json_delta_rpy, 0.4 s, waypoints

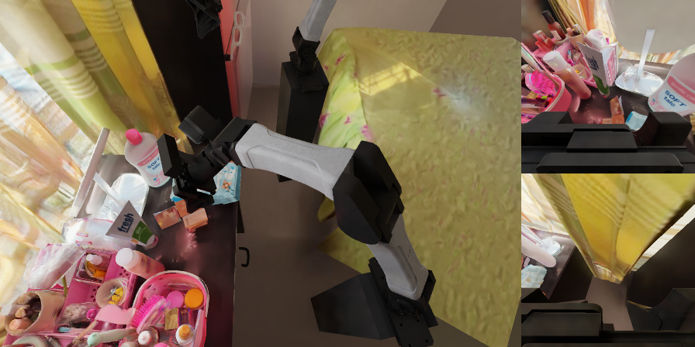R 335 -381 229, 73 1 -69, 1 -100 0, 74. L 435 81 98, 76 22 -61, 16 -98 -15, 48. Camera 323 366 714, -10 -46 -88, -98 21 0

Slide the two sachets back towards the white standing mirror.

{"left": {"position": {"x": 41.6, "y": -23.2, "z": -28.1}, "rotation": {"roll": 2.5, "pitch": 0.1, "yaw": 3.5}, "grip": 0.65}}
